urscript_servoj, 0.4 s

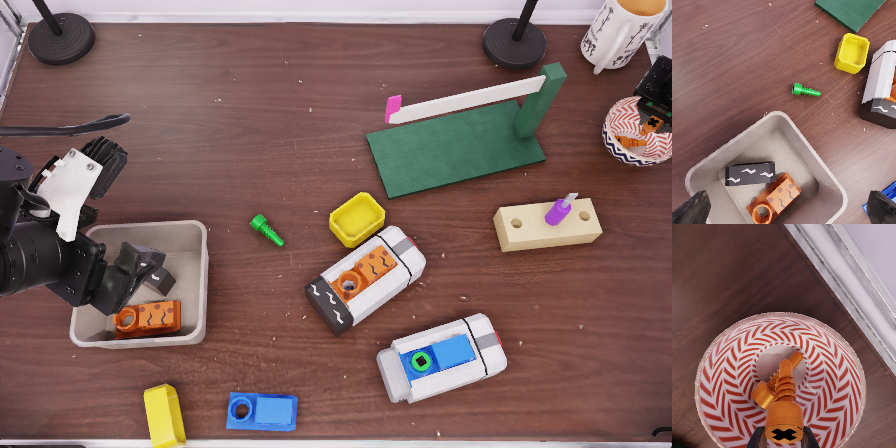R joints -6 126 108 -61 6 32, 470 -463 89, 17 -13 -98, -62 -79 0, 21. L joints -37 59 54 -45 0 -5, 229 225 208, 50 -39 -77, -55 -83 7, 94. Camera 3 0 723, 43 0 -90, 0 -100 0
servoj([-0.0986, 2.2077, 1.8876, -1.0573, 0.1114, 0.5563]) # right
rq_move(199) # right
servoj([-0.6447, 1.0357, 0.9441, -0.7877, 0.0073, -0.0957]) # left
rq_move(1) # left

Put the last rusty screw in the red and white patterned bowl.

servoj([-0.0986, 2.2077, 1.8943, -1.0563, 0.1116, 0.5557]) # right
rq_move(255) # right
servoj([-0.6526, 1.0325, 0.9538, -0.7931, -0.0039, -0.1013]) # left
rq_move(0) # left
